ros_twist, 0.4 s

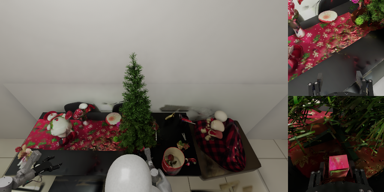R 453 -23 21, 88 36 -31, 38 -93 0, 52. L 260 524 292, 70 -42 -57, -52 -85 -1, 71. Camera -73 -36 1238, 69 0 -72, 0 -100 0

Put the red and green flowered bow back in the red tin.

right_twist: {linear: {x: -0.129, y: -0.041, z: 0.038}, angular: {x: -0.03, y: 0.00, z: 0.10}}
right_gripper: {position: 0.052}
left_twist: {linear: {x: 0.000, y: 0.000, z: 0.000}, angular: {x: 0.00, y: 0.00, z: 0.00}}
left_gripper: {position: 0.071}
